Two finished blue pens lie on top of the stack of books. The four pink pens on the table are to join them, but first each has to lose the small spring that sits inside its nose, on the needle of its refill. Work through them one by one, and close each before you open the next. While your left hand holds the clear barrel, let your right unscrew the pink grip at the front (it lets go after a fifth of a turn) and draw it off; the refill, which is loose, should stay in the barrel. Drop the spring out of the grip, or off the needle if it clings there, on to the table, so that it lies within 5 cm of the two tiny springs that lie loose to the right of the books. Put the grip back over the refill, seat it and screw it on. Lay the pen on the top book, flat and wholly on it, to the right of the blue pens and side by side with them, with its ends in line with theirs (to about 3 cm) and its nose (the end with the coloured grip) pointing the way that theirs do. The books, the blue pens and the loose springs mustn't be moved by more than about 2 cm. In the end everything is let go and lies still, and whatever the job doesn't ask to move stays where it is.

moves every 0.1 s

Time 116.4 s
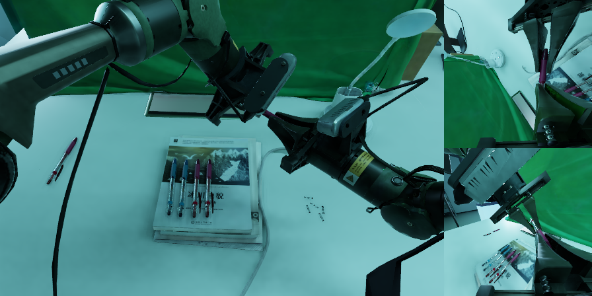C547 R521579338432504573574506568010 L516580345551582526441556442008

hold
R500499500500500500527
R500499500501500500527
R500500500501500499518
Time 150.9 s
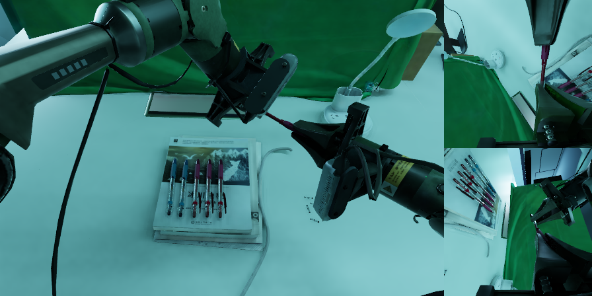C547 R528577330434516573498402519010 L516580344552581526441556442008

R494499504
R494499504
R495498504
R495498503
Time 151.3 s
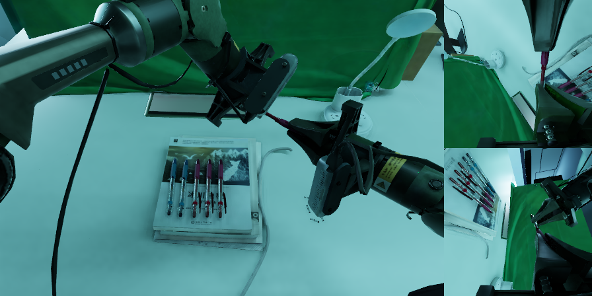C547 R527577331434516574497402519010 L516580344552581526441556442008

R496498502
R498498502
R499498502
R499498502
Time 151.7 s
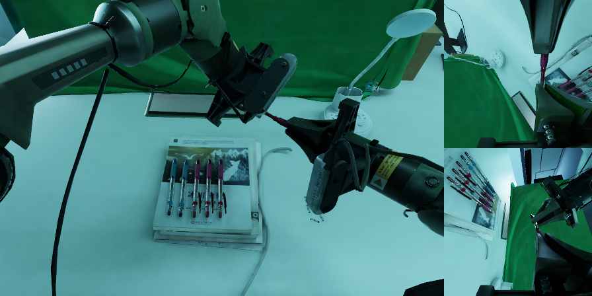C547 R526577332434516574497402519010 L516580344552581526441556441008

R499498501
R499498501
R500498502
R500498502
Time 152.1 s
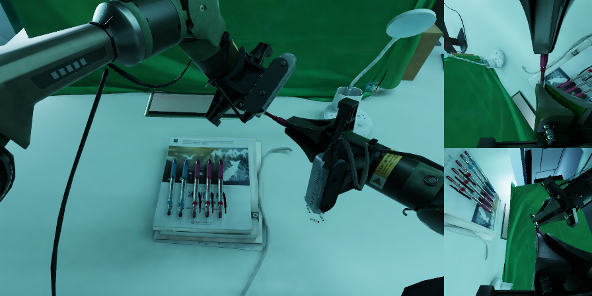C547 R526577332434516573497402519010 L516580345552581526442556441008

R498499502503499503491
R496500501506499506491
R495501502508499507491
R495501502508499507491
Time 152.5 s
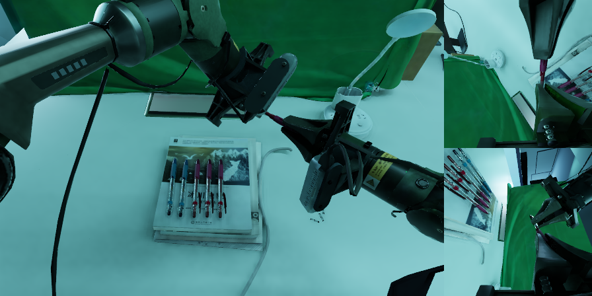C547 R525578334433509574501401513010 L516580344552581526441556442008

R496501502506500506491
R496501502503500504491
R495500503
R495500503
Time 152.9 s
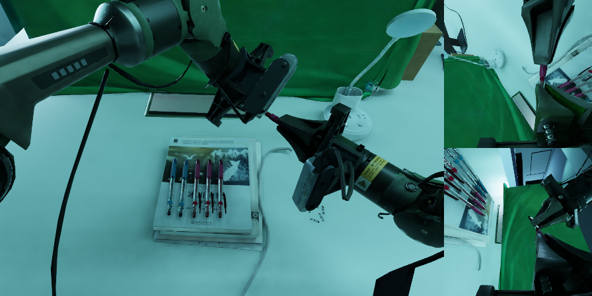C547 R523578335433504574505401510010 L516580344552581526441556442008

R494500504
R494500505
R494500505
R496500503
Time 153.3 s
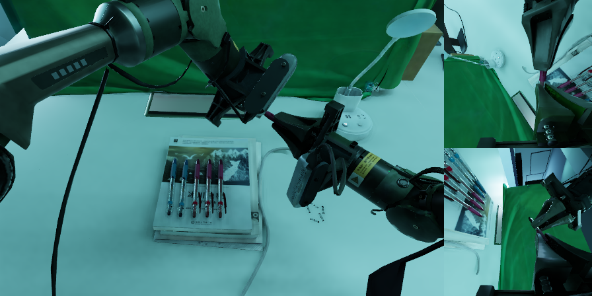C547 R522578337433504574506401510010 L516580344552582526441556442008

R498500502
hold
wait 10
R499500500485500516491
R499500500470501532491
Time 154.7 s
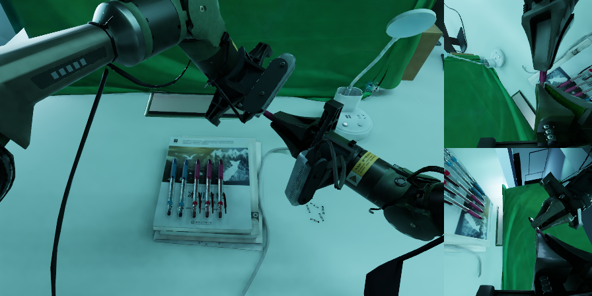C547 R521578337433504574514402517010 L515580345551582527441556441008

R500500500459501544491
R500499500455501548491
R500499499454501549491
R500499499453501550491
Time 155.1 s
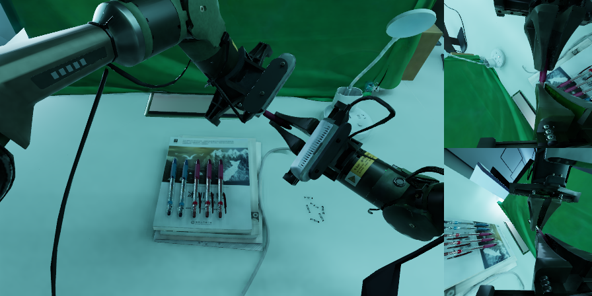C547 R521578337433504574558441556010 L515580345551581527441556442008

R500499499453501550491
R500499499453501550491
R501499499468501534491
R501499500484500518491
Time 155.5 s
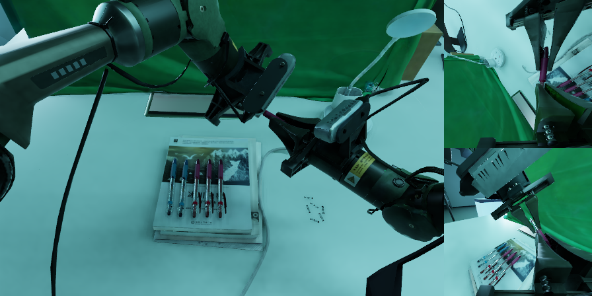C547 R521579337433505574574498568010 L515580345551582527441556442008

R501499500493500508491
R501498499496500506491
R500498499497500505491
R500498499497500504491
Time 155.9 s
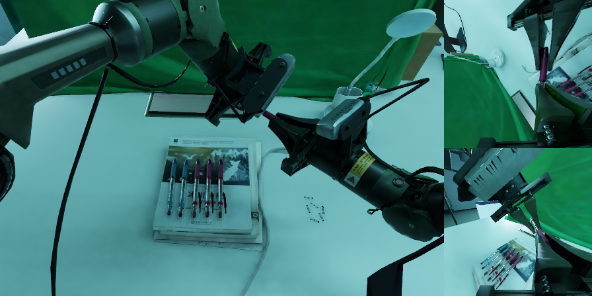C547 R521579337432505574574502568010 L515580345551582527441556441008

R501498499498500503491
R501498500
hold
hold
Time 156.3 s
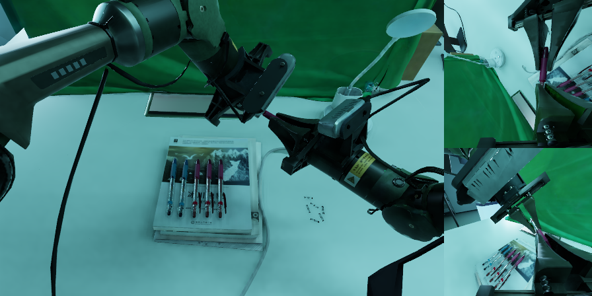C547 R521579337432505573574505567010 L515580345551582527441556441008

hold
R500499499500500500527
R500499499500500500527
R500499499501500499518
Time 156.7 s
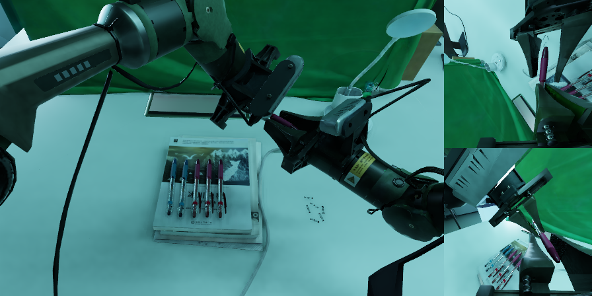C547 R521579337432504573574509567034 L519580342553581524441556442008

R500499499503500498500 L492501508501498502493
R500500500503500498500 L489501510502497502493
L490501509501497502493
L492501507
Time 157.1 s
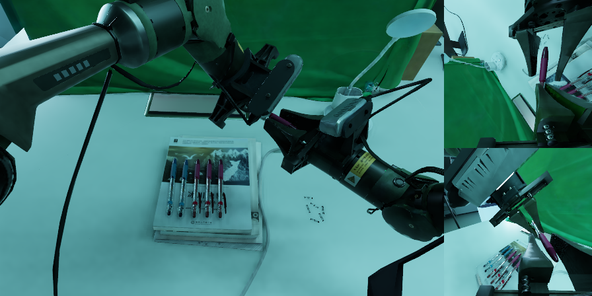C547 R521578337432503573574506567035 L517580343552581525441556442008

R502502497 L486501515
R505502495 L479502523
R508502492 L479505520498494499493
R510500491 L482509515495488498493
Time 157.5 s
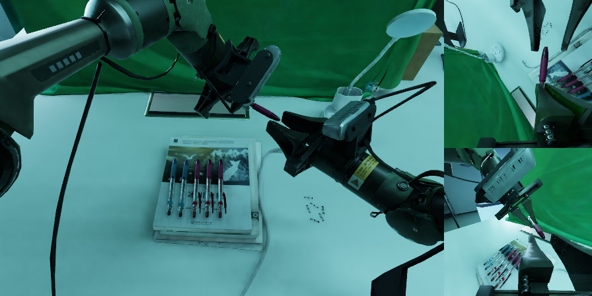C547 R522578336433504574574506567035 L510580350550582528444555438008

R512500490 L491510504492482497493
R512501489499500499500 L499511497491479496493
R515502491498502499500 L501509495492477496493
R517502493497503498500 L503507494493477495493
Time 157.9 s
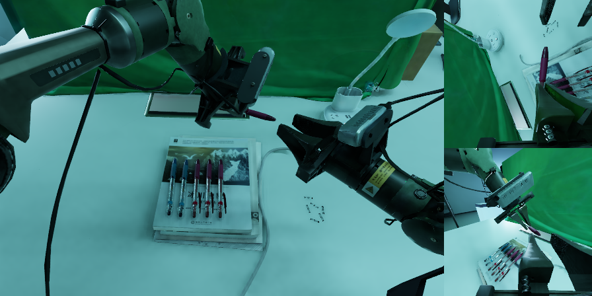C547 R527577333434503575575505566035 L508585349545584530462548421008

R519505495496505498500 L503505493494477495493
R520507497495505497500 L503505493494477495493
R520508497494506497500 L503505493494477495493
R520508498494506497500 L503506494493478495493
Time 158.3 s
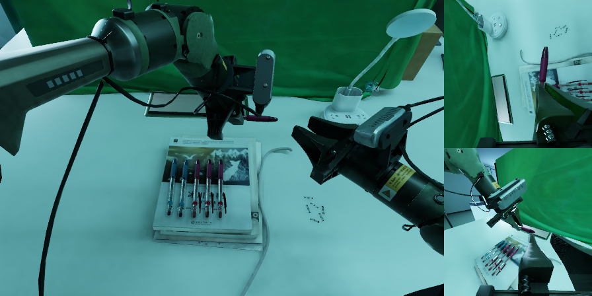C547 R533577332438507579579505561035 L508588347539586534486542410008

R520508497494506497500 L503506494493478495493
R521508498495506497500 L503506493493477495493
R520508497495506497500 L503507492493477495493
R520508497495505497500 L503506492493477496493
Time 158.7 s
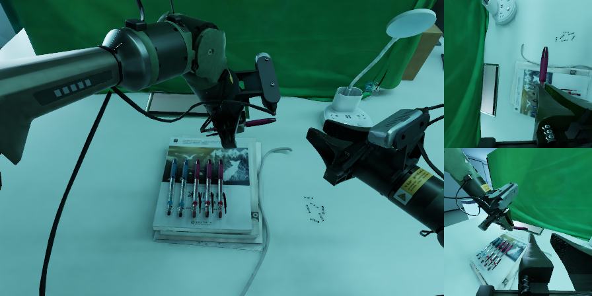C547 R539578331444511582583505556035 L507591345532588535512533406008

R520508497494505497500 L503506493494478496493
R520508497494506497500 L503506492493478496493
R519508497495506497500 L502509491492478496493
R520509497495506497500 L502511490491478497493
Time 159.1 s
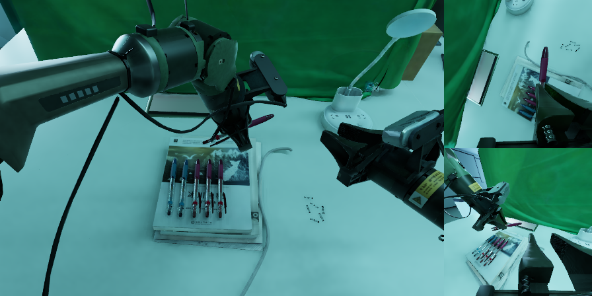C547 R545578330450515585586505550035 L508592343527589537538525411008

R521508497495506498500 L501514490491478497493
R520508497494506497500 L501515490491478497493
R520508497494506497500 L501513490491478497493
R520508497494506497500 L501513489491478498493
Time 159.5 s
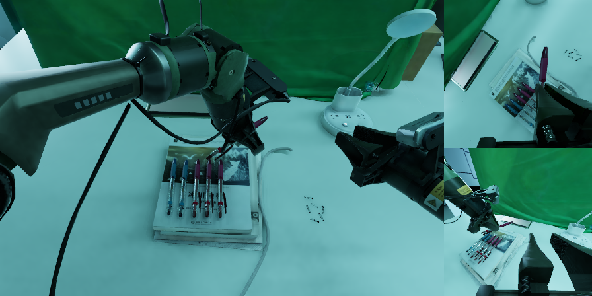C547 R551579330456519588590505544035 L507596341521591535561515423008

R521508497495506498500 L501513489490478498493
R520509496495506498500 L502512490491478497493
R520509496495506497500 L503511491492478497493
R521508497494506497500 L503510491492478497493
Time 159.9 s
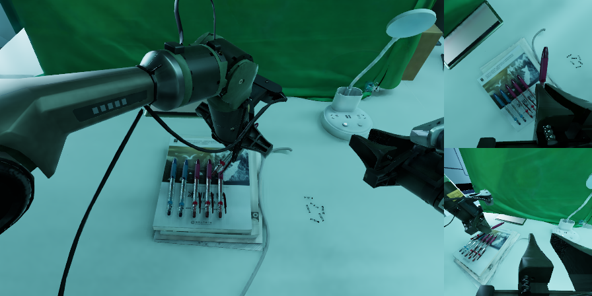C547 R557580329462523590592504538035 L507600338515594530580506440008

R521508497494506497500 L503510491492478497493
R521508497494506497500 L502509491491479497493
R521506497495506497500 L502510491491479497493
R521506498495507498500 L503510490491478496493
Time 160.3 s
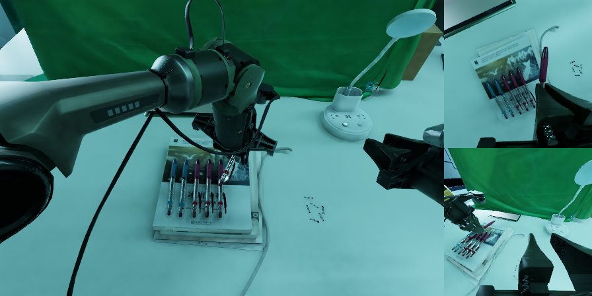C547 R564581328468528590594503533035 L506603336510596525593500463008

R521505498496507498500 L504511490491478496493
R521505498496507497500 L504511489491478496493
R522505498496507497500 L504518489491478498493
R522505498495506497500 L503525489491478500493
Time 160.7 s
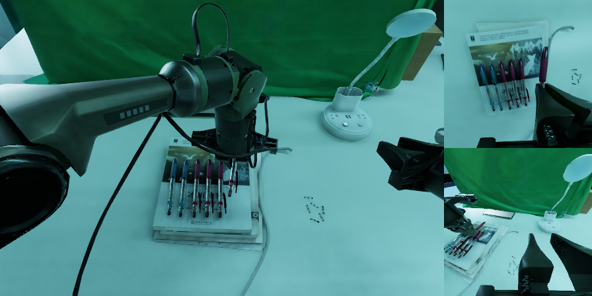C547 R570582327475532591597502526035 L506607334507598518599495488008

R518504498496505498500 L503528492494486502493
R514503499497504498500 L503527493497493503493
R510502500498504499500 L503524494499499504493
R509501500498504499500 L504520497500500503493
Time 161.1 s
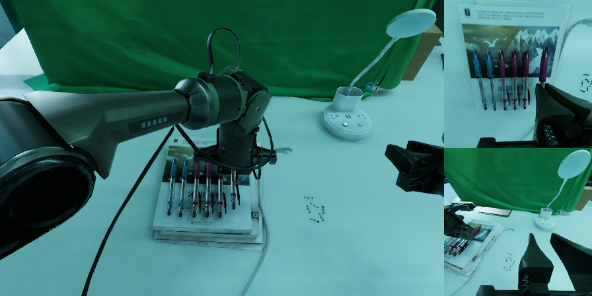C547 R573583327478534591597501523035 L506615332502599514600498499008

R509501500499503499500 L504517499
R508500501499503499500 L503514499501501502493
R507500501 L503513498
R506500501 L503512498501502502493
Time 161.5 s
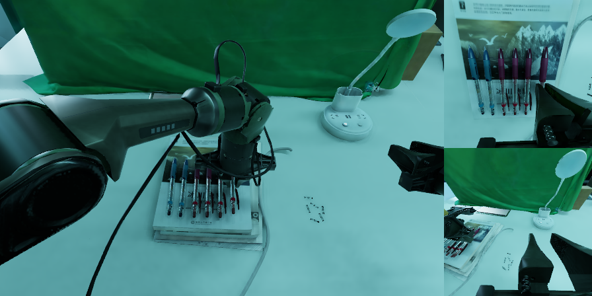C547 R574583327479535591598501522035 L506619332500599514600500500008

R507500500 L504512498
R506500500499502499500 L504512498500502502493
R504499500 L503509498
R503499501 L503506498
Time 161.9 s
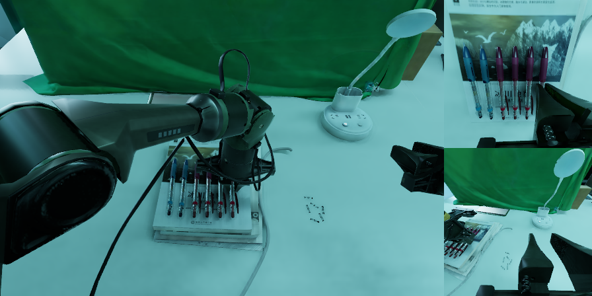C547 R575583326480535591598500521035 L506622332498599513600502500008

R503500501 L503503499
R503500501 L504502499
R503500501 L504502499
R503500501 L503501499
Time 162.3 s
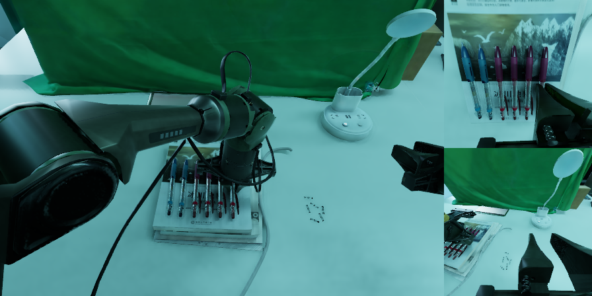C547 R576583326481536591598500520035 L506622332498599514600502499008

L502500500
hold
hold
hold
L500501499500500500514
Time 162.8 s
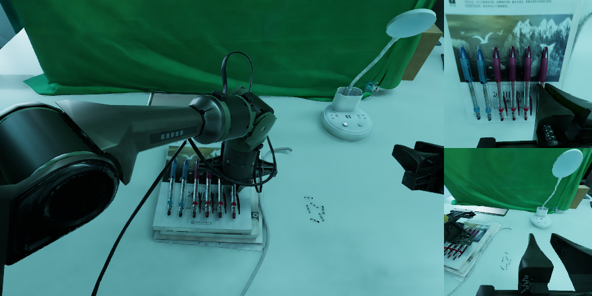C547 R576583327481536591598500520035 L507622332498599514600502499009

L500501499500500500508
L500500499500500500505
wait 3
L499488500
L499476500
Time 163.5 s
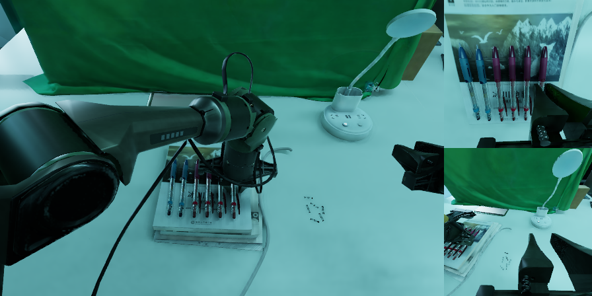C547 R576583327481536591598500520035 L507622332498599514600502499017

L496466498501500500500
L492461496502501499500
L480467491504502497500
L469476486506503496500
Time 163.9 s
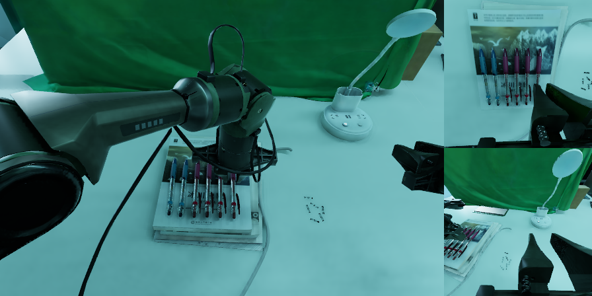C547 R576583327481536591598500520035 L504611330500599517600500498017

L466485486506502497500
L465487489508502495500
L464487490509503495500
L462486489510503494500
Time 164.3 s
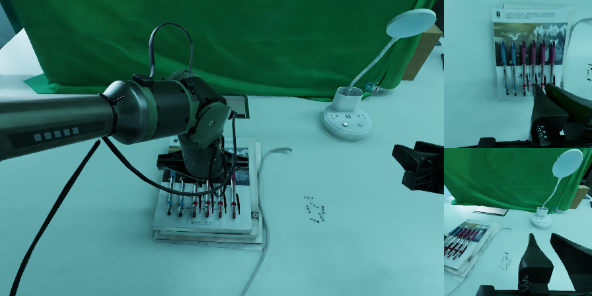C547 R576583327481536591598500520035 L491607324505597524600495496017

L472489493507502496500
L472489493507502495540
L469489491508503495540
L465488488509503494530
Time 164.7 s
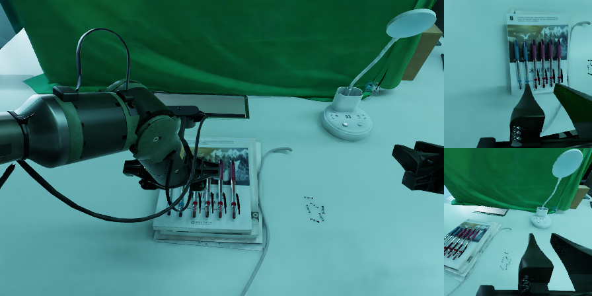C547 R576583327481536591598500520035 L481604320511594532599491492053

L473490491507502495511
L477491493506502496500
L480492493505502496500
L482492494505502496500
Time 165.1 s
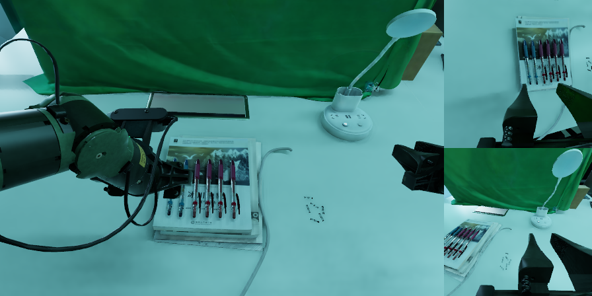C547 R576583327481536591598500520035 L473601316516591537599488489059

L485493495504501497500
L488494496503501497500
L490495497503501497500
L492496498503501497500
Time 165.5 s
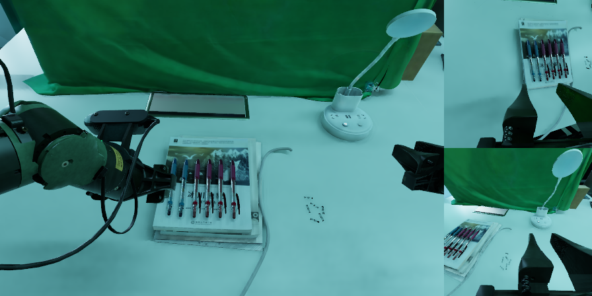C547 R576583327481536591598500520035 L468600315518590540598486487059

L493496499502500498500
L493495499502500498500
L492495498502500498500
L494496499
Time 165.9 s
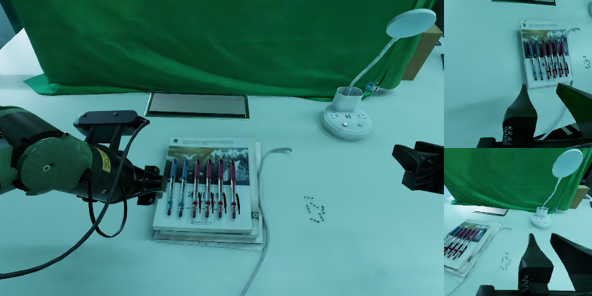C547 R576583327481536591598500520035 L466599314520589541598485486059

L497497500
L499498501
L499498501
L500498501
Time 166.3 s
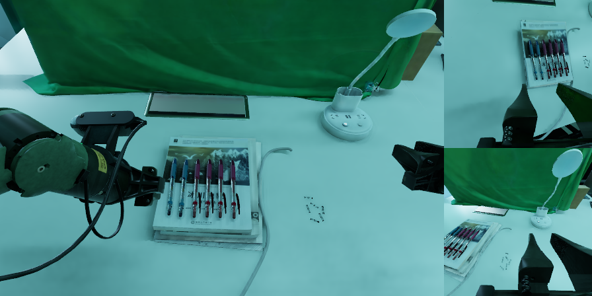C547 R576583327481536591598500520035 L465599313520589542598485486059

L500498502
L500498502
hold
hold
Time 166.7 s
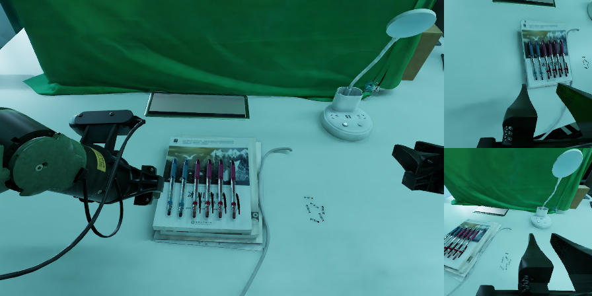C547 R576583327481536591598500520035 L465599314520589542598484486059

hold
hold
hold
hold
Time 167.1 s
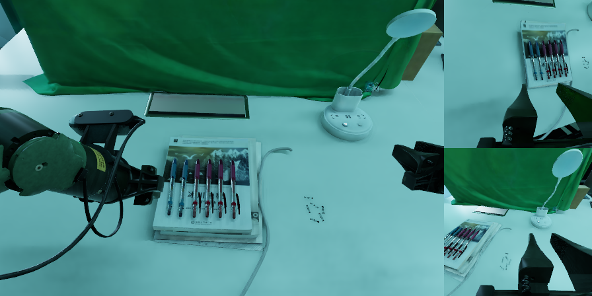C547 R576583327481536591598500520035 L465599314520589542598484486059

hold
hold
hold
hold
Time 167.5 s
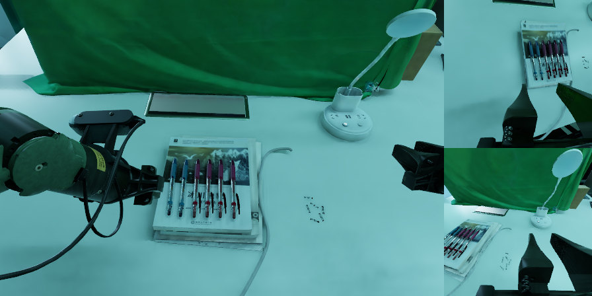C547 R576583327481536591598500520035 L465599314520588542598484486059

hold
hold
hold
hold
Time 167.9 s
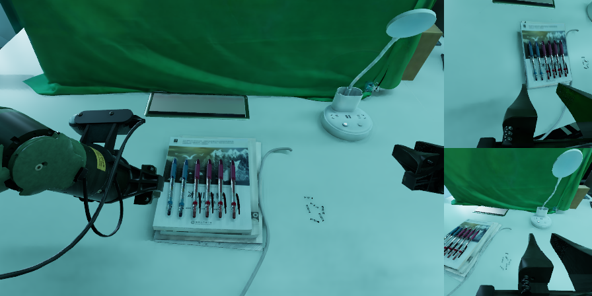C547 R576583327481536591598500520035 L465599314521588542598484486059

done
